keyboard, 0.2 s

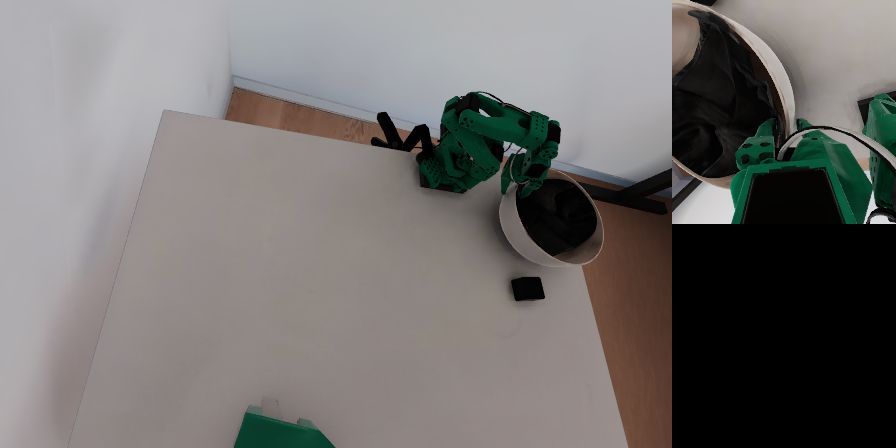R 490 484 298, 31 94 -12, -84 33 43, 21. Camera 549, 23 90 36, 97 -25 0

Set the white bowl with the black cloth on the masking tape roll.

> a8 r24 w5 z2
